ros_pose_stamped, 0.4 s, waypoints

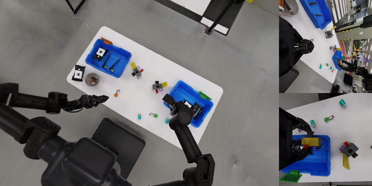R 486 -267 106, 12 -1 -99, 99 -11 12, 71. L 288 200 128, 65 -54 -54, -64 -77 1, 0. Camera 292 -82 1152, 15 9 -98, 52 -85 0
right_pose: {position: {x: 0.4856, y: -0.2669, z: 0.1057}, orientation: {x: 0.743, y: 0.666, z: 0.039, w: 0.043}}
right_gripper: {position: 0.0711}
left_pose: {position: {x: 0.2885, y: 0.1998, z: 0.1284}, orientation: {x: 0.826, y: -0.295, z: 0.451, w: 0.164}}
left_gripper: {position: 0.0000}

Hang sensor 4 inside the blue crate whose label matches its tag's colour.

right_pose: {position: {x: 0.4885, y: -0.2682, z: 0.0930}, orientation: {x: 0.741, y: 0.668, z: 0.041, w: 0.047}}
right_gripper: {position: 0.0305}
left_pose: {position: {x: 0.2884, y: 0.1999, z: 0.1283}, orientation: {x: 0.826, y: -0.295, z: 0.450, w: 0.165}}
